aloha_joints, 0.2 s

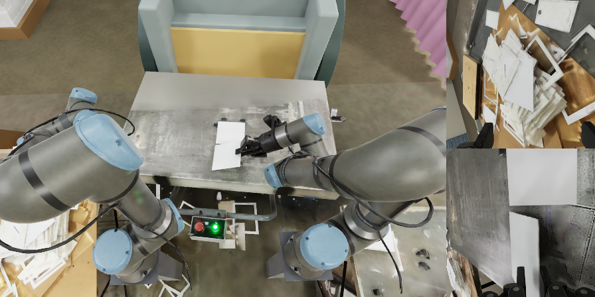R joints -66 -97 -145 1 134 43, 359 -84 125, 5 76 -65, -11 -64 -76, 17. L joints -55 -93 -123 -73 138 -24, 271 574 167, -59 49 -64, 49 -42 -76, 88. Camera -105 -29 972, 50 1 -87, -2 -100 -2
[-0.951, -1.628, -2.139, -1.278, 2.408, -0.415, 1.00, -1.155, -1.701, -2.534, 0.019, 2.340, 0.747, 0.20]

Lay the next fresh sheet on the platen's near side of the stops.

[-0.951, -1.628, -2.139, -1.278, 2.408, -0.415, 1.00, -1.165, -1.748, -2.551, 0.074, 2.345, 0.735, 0.26]
